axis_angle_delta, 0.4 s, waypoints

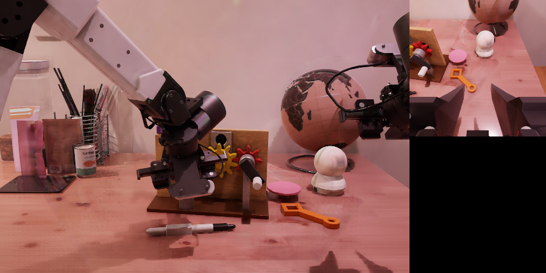R 245 -283 212, 82 1 -57, 2 -100 0, 37. L 372 37 76, 63 2 -78, 19 -97 13, 45. Camera -338 -16 350, 97 1 -23, 2 -100 0

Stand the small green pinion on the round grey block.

right position: 0.0 0.0 0.1; rotation: 0.17 -0.95 -0.27 0.2; gripper: 3.8
left position: 0.9 0.2 -0.7; rotation: 1.00 -0.02 -0.04 7.2; gripper: 0.0
